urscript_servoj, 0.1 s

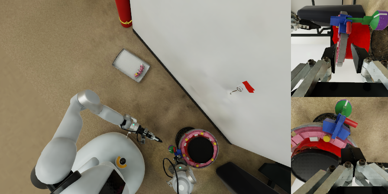R joints 0 26 -52 124 -49 24 -73, 340 -228 309, 21 -5 -98, 1 100 -5, 0. L joints 20 -57 76 -76 49 6 -48, 301 -99 234, 37 -93 -4, -4 3 -100, 29. Camera 382 164 1267, 4 5 -100, 76 -65 0
servoj([0.0030, 0.4524, -0.9036, 2.1684, -0.8504, 0.4211, -1.2713]) # right
rq_move(255) # right
servoj([0.3422, -0.9947, 1.3233, -1.3192, 0.8473, 0.1015, -0.8401]) # left
rq_move(180) # left

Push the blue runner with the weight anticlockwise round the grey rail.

servoj([-0.0074, 0.4670, -0.9156, 2.1443, -0.8756, 0.4157, -1.2536]) # right
rq_move(177) # left
